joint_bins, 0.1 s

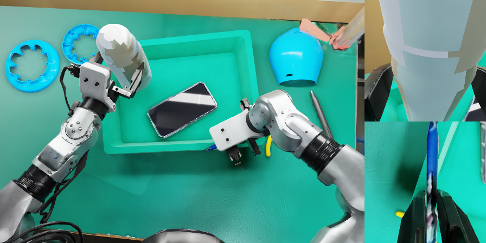R joints -94 -55 81 5 25 15 72, 278 -78 105, -16 27 -95, 90 44 -3, 9. L joints -63 81 -57 -10 -88 1 12, 406 160 212, 92 -34 -21, -35 -94 0, 75. Camera 156 2 865, 20 5 -98, 5 -100 -4

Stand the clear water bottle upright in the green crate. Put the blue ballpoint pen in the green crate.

126 133 128 131 129 133 128 1 130 127 127 129 130 126 129 180
